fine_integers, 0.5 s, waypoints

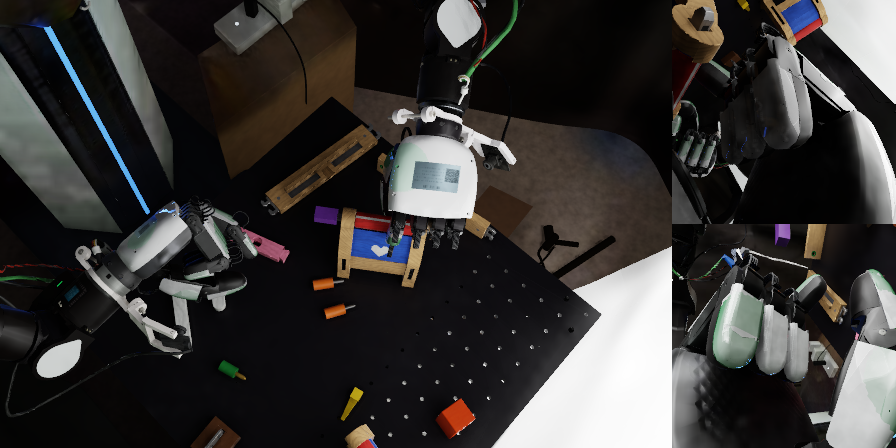R 353 -52 94, 27 61 -75, 18 -79 -58, 21, tips 38 95 69, 39 49 74, 23 74 4, 40 72 -8, 55 70 -19. L 456 105 122, -33 -39 -86, 67 -74 8, 16, tips 18 -92 79, 18 -48 81, 14 -73 18, 31 -73 7, 48 -74 -3. Camera 647 -201 913, -28 30 -91, 73 68 0
35254,-5203,9375,-24558,-1054,-4141,2075,3814,9513,6941,3942,4901,7352,2283,7447,381,3996,7220,-771,5513,7047,-1950,45644,10477,12240,26199,9785,-6744,1602,1832,-9169,7922,1771,-4773,8133,1419,-7313,1764,3084,-7349,741,4768,-7358,-299

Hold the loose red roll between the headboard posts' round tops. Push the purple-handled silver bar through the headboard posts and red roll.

35831,-8125,10647,-24322,-993,-4136,2810,3816,9463,6929,3939,4959,7332,2331,7458,440,3995,7220,-772,5511,7047,-1952,46098,10687,12282,25449,9477,-7468,0,1827,-9197,7932,1771,-4788,8128,1422,-7313,1768,3082,-7349,738,4768,-7358,-299
